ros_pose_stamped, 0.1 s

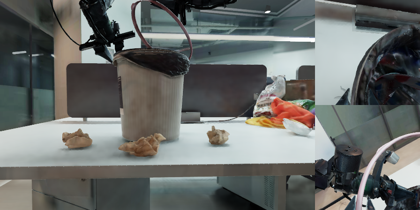R 444 13 403, 23 97 4, 86 -18 -47, 10. L 538 145 257, 78 -14 -61, 2 -97 26, 17. Camera -33 -7 122, 100 2 -2, 2 -100 0
right_pose: {position: {x: 0.4444, y: 0.0127, z: 0.4028}, orientation: {x: -0.632, y: -0.285, z: -0.440, w: 0.571}}
right_gripper: {position: 0.0101}
left_pose: {position: {x: 0.5382, y: 0.1454, z: 0.2568}, orientation: {x: 0.895, y: 0.067, z: 0.427, w: 0.112}}
left_gripper: {position: 0.0168}

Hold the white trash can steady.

right_pose: {position: {x: 0.4497, y: -0.0006, z: 0.4163}, orientation: {x: -0.617, y: -0.257, z: -0.439, w: 0.601}}
right_gripper: {position: 0.0000}
left_pose: {position: {x: 0.5373, y: 0.1435, z: 0.2532}, orientation: {x: 0.896, y: 0.065, z: 0.424, w: 0.117}}
left_gripper: {position: 0.0000}
